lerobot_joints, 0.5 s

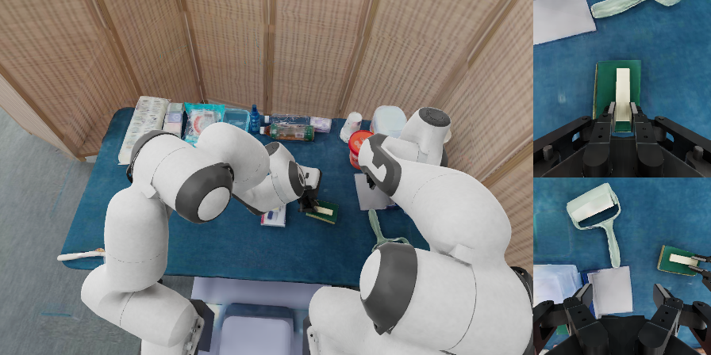R joints -10 -16 -6 -148 -3 132 121, 403 -368 225, 0 0 -100, 0 100 0, 74. L joints -20 29 -23 -126 -56 159 70, 404 -172 49, -11 -51 -85, -98 20 1, 16. Camera -94 -31 1104, 49 3 -87, 7 -100 1
{"right_j1.pos": -10.4, "right_j2.pos": -16.2, "right_j3.pos": -6.1, "right_j4.pos": -148.1, "right_j5.pos": -2.6, "right_j6.pos": 131.7, "right_j7.pos": 120.7, "right_grip.pos": 88, "left_j1.pos": -20.0, "left_j2.pos": 28.8, "left_j3.pos": -22.8, "left_j4.pos": -126.1, "left_j5.pos": -55.9, "left_j6.pos": 159.1, "left_j7.pos": 69.6, "left_grip.pos": 19}

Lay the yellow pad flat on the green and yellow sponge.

{"right_j1.pos": -10.5, "right_j2.pos": -16.1, "right_j3.pos": -6.1, "right_j4.pos": -148.0, "right_j5.pos": -2.6, "right_j6.pos": 131.7, "right_j7.pos": 120.5, "right_grip.pos": 88, "left_j1.pos": -19.6, "left_j2.pos": 29.4, "left_j3.pos": -23.2, "left_j4.pos": -125.1, "left_j5.pos": -56.0, "left_j6.pos": 159.1, "left_j7.pos": 69.8, "left_grip.pos": 0}
